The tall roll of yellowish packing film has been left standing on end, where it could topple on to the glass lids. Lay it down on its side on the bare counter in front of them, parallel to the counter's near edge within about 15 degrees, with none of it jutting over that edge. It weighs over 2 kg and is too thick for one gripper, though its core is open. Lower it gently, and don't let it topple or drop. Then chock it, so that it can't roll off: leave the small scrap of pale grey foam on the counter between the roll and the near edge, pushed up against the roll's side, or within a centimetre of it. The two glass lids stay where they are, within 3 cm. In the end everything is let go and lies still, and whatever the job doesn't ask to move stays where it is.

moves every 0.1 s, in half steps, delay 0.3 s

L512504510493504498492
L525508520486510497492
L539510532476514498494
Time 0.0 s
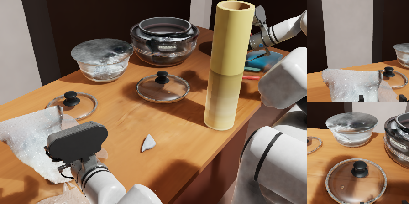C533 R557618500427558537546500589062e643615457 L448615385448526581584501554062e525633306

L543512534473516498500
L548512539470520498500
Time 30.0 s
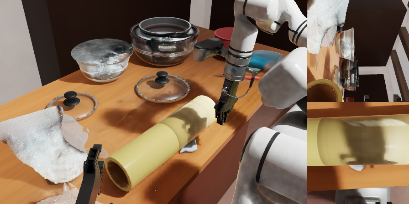C533 R550630420491600498566507574013e586566461 L471614370504500600500400500044e520623292

hold
hold
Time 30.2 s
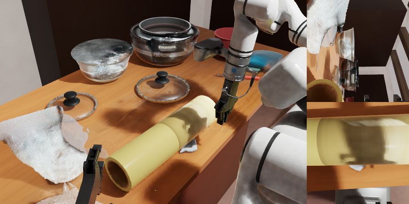C533 R550630420491600498566507574013e586566461 L471614370504500600500400500044e520623292

hold
hold
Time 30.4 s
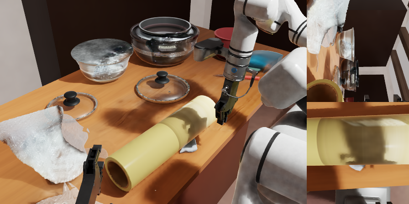C533 R550630420491600498566507574013e586566461 L471614370504500600500400500044e520623292

hold
hold
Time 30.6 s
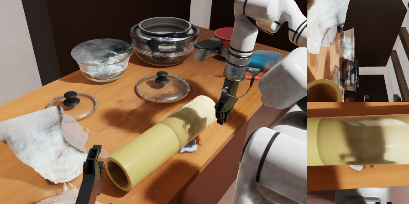C533 R550630420491600498566507574013e586566461 L471614370504500600500400500044e520623292

hold
hold
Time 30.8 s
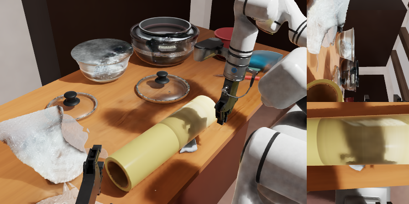C533 R550630420491600498566507574013e586566461 L471614370504500600500400500044e520623292

done
